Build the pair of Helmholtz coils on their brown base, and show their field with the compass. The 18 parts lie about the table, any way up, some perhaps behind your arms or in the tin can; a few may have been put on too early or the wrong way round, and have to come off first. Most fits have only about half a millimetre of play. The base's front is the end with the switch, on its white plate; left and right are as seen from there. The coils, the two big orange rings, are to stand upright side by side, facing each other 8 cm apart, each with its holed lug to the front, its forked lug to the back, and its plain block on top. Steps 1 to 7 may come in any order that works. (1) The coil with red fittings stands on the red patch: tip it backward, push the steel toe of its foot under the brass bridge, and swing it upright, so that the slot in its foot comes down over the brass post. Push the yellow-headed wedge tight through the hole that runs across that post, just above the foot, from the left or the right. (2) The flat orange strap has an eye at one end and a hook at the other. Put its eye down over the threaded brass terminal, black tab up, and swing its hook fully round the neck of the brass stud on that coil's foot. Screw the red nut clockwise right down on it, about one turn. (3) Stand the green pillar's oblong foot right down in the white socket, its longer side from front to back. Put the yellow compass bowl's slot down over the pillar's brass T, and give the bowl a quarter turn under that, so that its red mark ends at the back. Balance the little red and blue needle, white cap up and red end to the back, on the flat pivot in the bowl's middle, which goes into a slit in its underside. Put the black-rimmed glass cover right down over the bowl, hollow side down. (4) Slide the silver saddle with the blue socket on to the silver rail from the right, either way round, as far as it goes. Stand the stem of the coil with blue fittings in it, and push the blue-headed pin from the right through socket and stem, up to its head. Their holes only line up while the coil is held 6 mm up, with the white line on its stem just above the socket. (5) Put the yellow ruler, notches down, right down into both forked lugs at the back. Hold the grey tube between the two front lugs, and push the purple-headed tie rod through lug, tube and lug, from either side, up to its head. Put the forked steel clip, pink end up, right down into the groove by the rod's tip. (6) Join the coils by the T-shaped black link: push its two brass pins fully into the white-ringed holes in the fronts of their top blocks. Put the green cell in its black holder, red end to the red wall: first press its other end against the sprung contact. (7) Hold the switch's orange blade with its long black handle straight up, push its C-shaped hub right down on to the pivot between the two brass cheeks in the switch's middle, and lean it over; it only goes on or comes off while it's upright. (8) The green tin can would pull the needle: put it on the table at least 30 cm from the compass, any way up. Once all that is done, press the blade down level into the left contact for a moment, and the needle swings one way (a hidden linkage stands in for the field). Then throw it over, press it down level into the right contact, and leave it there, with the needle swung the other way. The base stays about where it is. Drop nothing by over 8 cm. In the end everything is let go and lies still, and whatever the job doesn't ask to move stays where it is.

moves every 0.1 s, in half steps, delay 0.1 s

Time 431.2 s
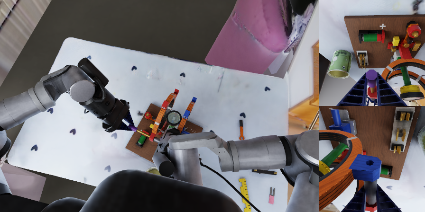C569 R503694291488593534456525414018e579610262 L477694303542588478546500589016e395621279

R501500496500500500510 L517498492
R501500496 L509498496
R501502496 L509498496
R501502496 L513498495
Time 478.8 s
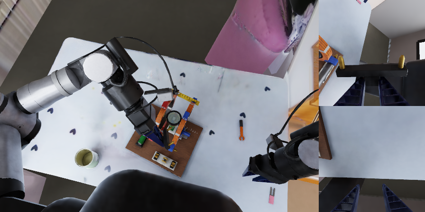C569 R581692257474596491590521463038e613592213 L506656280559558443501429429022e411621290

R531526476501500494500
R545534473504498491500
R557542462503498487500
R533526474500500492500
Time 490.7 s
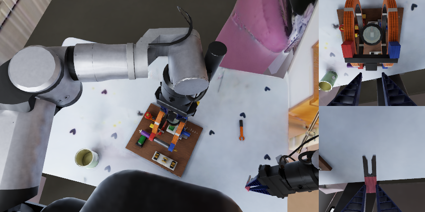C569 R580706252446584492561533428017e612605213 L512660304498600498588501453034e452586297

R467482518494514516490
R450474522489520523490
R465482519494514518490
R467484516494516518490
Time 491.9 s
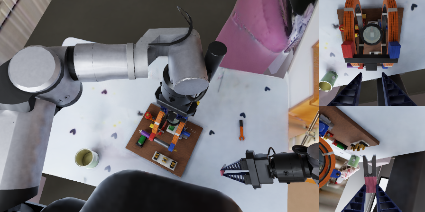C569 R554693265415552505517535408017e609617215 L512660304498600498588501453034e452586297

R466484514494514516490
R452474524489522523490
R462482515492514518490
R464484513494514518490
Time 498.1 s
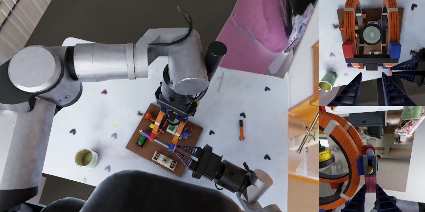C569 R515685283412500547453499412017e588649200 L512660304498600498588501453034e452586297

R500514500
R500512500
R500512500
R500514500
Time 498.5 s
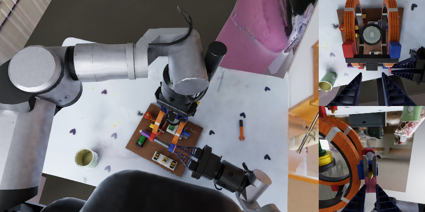C569 R515686283412500547453499412017e587649201 L512660304498600498588501453034e452586297

R500512500
R500510500
R500500500500500500490
hold
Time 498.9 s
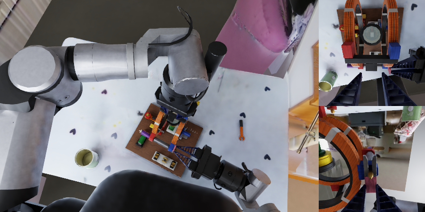C569 R515686283412499547453499412017e587650201 L512660304498600498588501453034e452586297

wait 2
R500502500500500500514 L506488499500500498487
R500502500500500500514 L514474497501500498487
R524488488500500498511 L522472497504502493493
R548474476 L525480494507502488500
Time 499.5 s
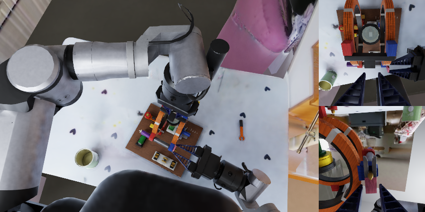C569 R516686282412499547453499412029e588649201 L514657304500600499588499452022e451585297

R558484484506492490505 L523490493508502484500
R551498498512486481505 L523496493508504482500
R547508516516482474500 L520500491506504484500
R542514521516480472500 L520500491508504484500
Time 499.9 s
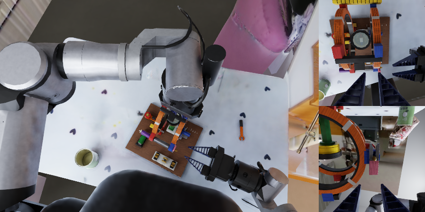C569 R527685280408507539462510408033e594643204 L519656303512599505587492451022e448584297

R539516524516480472500 L520498491508504484500
R540518523515480470500 L520498491508504484500
R540518523515480470500 L520498491508504484500
R540518523518480471500e502484551 L520498491506504484500
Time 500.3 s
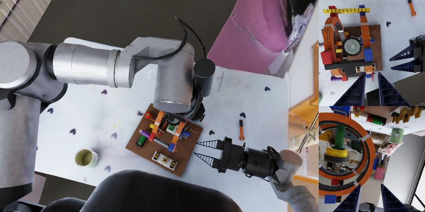C569 R535688285407523527479527406033e597639214 L523655301524596511584485448022e443584298

R540518523518480471500e499486549 L520498491506504484500
R539516526516482472500 L520500491508504482500
R539514526516480472500 L520500489508504482500
R540516523516480472500 L520500489508504484500
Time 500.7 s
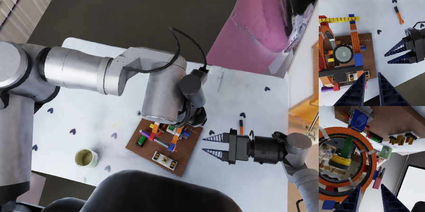C569 R543693288410540517500540409033e597635224 L527655300536592515580477445022e439585298

R541516525516480472500 L520498491508504484500
R538518522516480472500 L520500489506504484500
R539516524516480472500 L518500490506502484500
R538516522515480470500 L518500490506502484500
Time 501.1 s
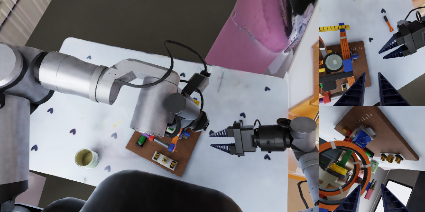C569 R552697293418556510523548416033e597630233 L532655298547586519576471442022e436587299

R539516524515480470500 L518502490506504484500
R540516523516480472500 L520502489508504484500
R540516523516480472500 L518502490508504484500
R538516522516480472500 L518500488506504484500
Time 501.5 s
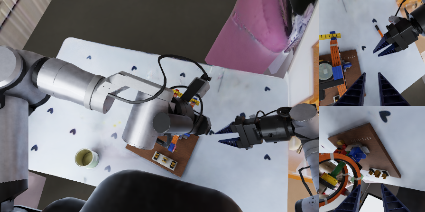C569 R560701297431572507545550426033e596626239 L536654297558578523571466438022e434590299

R539516524516480472500 L518500490506504484500
R539514524516480472500 L520500489506504484500
R539514524518480471500 L518502490506504484500
R540516521518480471500 L520502487506504484500
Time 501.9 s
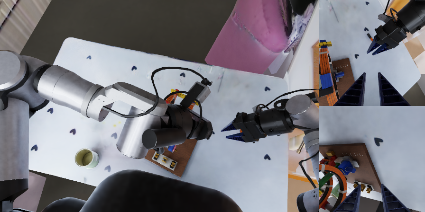C569 R568705301446584507565547440033e596622242 L540654296567569526565462434022e432595299

R538516522515478470500 L520502487506504484500
R538514522515478470500 L520502487506504484500
R537512524516480472500 L518502488506502484500
R540516521516480472500 L519502485506504484500
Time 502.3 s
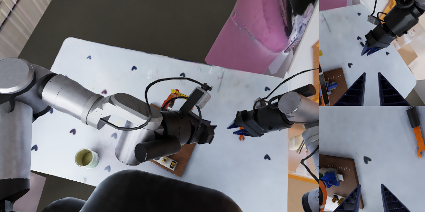C569 R577708306464593511582537455033e597620242 L544653294576559528558458430022e431602299

R538516522516478472500 L520502487506504484500
R538514522516478472500 L520502487506504484500
R536514522516480472500 L520504487505504485500
R536514520516480472500 L518502488505504485500
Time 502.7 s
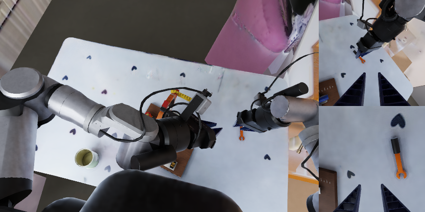C569 R585712310482597518593522472033e598618242 L549653292583548529551456426022e430610298

R519508512508488484500 L511504493502502491500
R517506510507490488500 L509504494503500493500
R522508515508488484500 L512500497504500493500
R521508511508488484500 L509502496503502493500
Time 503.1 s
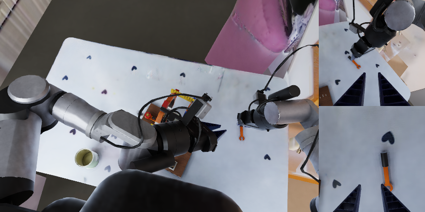C569 R590714313493597523598512482033e598618241 L551653291586541530548455424022e429616296

R512506507505492488500 L506500499503502493500
R512504505504494491500 L505502497
R512506505504494493500 L505504497501500496500
R510504506504496493500 L506500499
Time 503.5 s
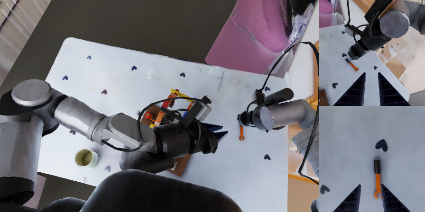C569 R593715315498596527599506488033e599618241 L552653291588537529545455423022e429619295

R511506504504496493500 L504504499
R509506502503494493500 L506500499501500496500
R511506502503494493500 L504500499
R507502503503498495500
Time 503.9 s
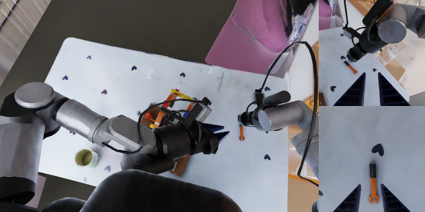C569 R595716316502595530600501491033e599618240 L553653290589535530544454423022e429620295

hold
hold
hold
hold
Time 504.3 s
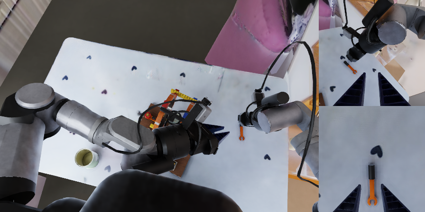C569 R595716316503595531600500491033e598619240 L553653290589535530544454423022e429621294

hold
R501522504
R501540506
R500538502
R505528503
R503524505
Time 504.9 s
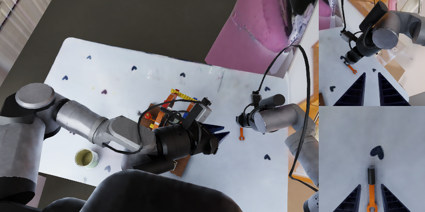C569 R596723317503595531600500491033e596622242 L553653290589535530544454423022e429621294

R501524504
R501520504
R500512502
R500508500
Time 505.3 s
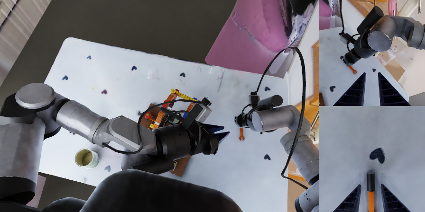C569 R596726318503595531600500491033e593625243 L553653290589535530544454423022e429621294

R500510502
R499514502
R499514502
R499512502
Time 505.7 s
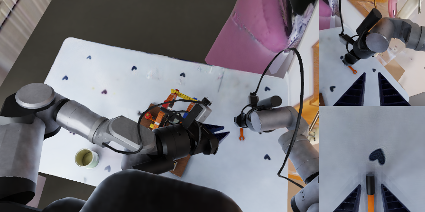C569 R596729318503595531600500491033e592626244 L553653290589535530544454423022e429621294

R500508500
R500504500498500500467
R500502500498500500467
R499498502500500500480
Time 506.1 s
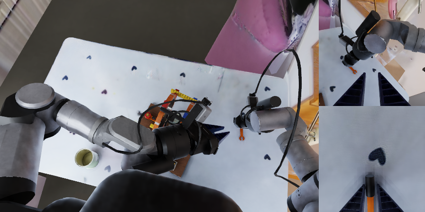C569 R596730318503596529600500491013e591627245 L553653290589535530544454423022e429621294

R499496504500500500488
R499496504500500500488
R499496504500500500488
R497498505
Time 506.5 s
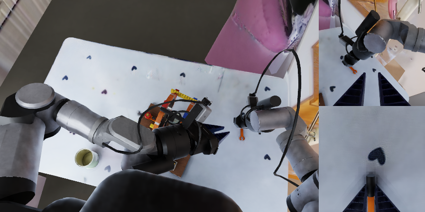C569 R596730318503596529600500491013e590627245 L553653290589535530544454423022e429621294

R497498505
R497498505
R499496504
R499496504
R499496502
R499496502
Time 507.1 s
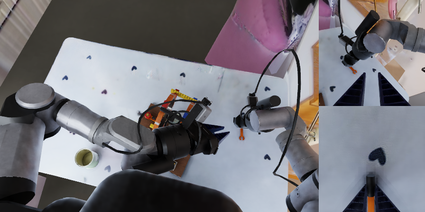C569 R596730318503596529600500491013e590627245 L553653290589535530544454423022e429621294

R499498504
hold
R499498502
R499496502
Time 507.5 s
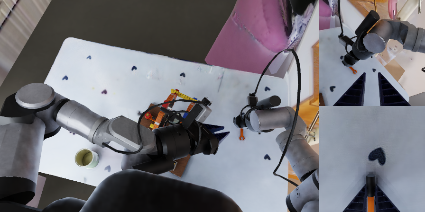C569 R596730318503596529600500491013e590627245 L553653290589535530544454423022e429621294

R499496504
R499498502
R499498502
R499498502
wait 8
R498470500502500501490
R496440499505500503490
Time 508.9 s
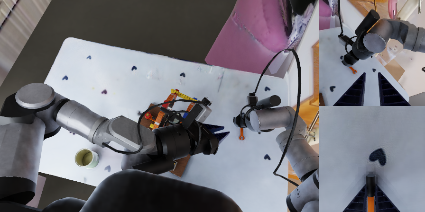C569 R596728318503595530600500491013e592625244 L553653290589535530544454423022e429621294

R496446501
R481450496510498506490
R472442488517500510490
R474442484519500512490
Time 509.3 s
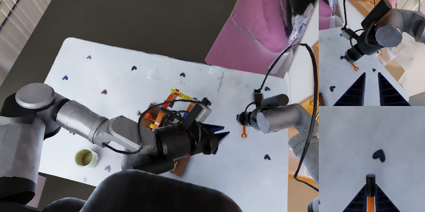C569 R594715318499593537599505490013e600618237 L553653290589535530544454423022e429621294

R467444481520498514490
R466440479522498515490
R471446480520498514490
R468448479518500514490
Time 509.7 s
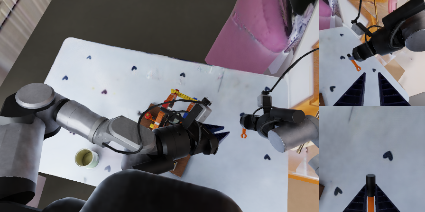C569 R588703314490586551598516492013e608611224 L553653290589535530544454423022e429621294

R467442481522500515490
R471448482519500512490
R470448478517500512490
R466440479522498515490
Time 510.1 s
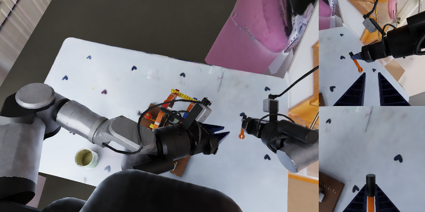C569 R583691312483576563596526494013e612604214 L553653290589535530544454423022e429621294

R473448480520498514490
R472450478518500514490
R469440481522500515490
R471448480519500512490
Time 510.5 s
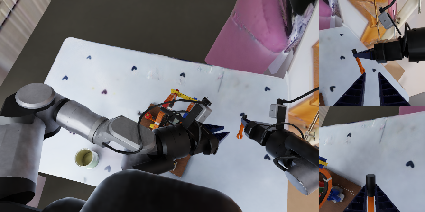C569 R578679309476563574593537499013e613598204 L553653290589535530544454423022e429621294

R470450478517500512490
R468440479522500515490
R473446480520500514490
R475450479518500514490
